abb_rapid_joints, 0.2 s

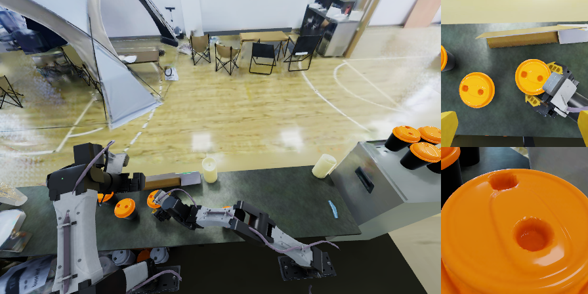R joints 67 146 107 12 12 4, 291 303 49, 53 73 -44, 82 -58 2, 72. L joints 14 76 96 -84 6 12, 268 358 296, 45 0 -89, 1 -100 0, 94. Camera -61 28 850, 65 -3 -76, -7 -100 -2
T_ROB_R: MoveAbsJ [67.4,145.8,107.1,11.8,12.3,4.3], vmax, fine, tool0;
T_ROB_R: g_MoveTo 72.1;
T_ROB_L: MoveAbsJ [13.8,76.3,96.3,-84.1,6.4,12.2], vmax, fine, tool0;
T_ROB_L: g_MoveTo 94.0;

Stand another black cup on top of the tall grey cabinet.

T_ROB_R: MoveAbsJ [67.4,141.5,107.9,11.5,12.3,4.4], vmax, fine, tool0;
T_ROB_R: g_MoveTo 71.0;
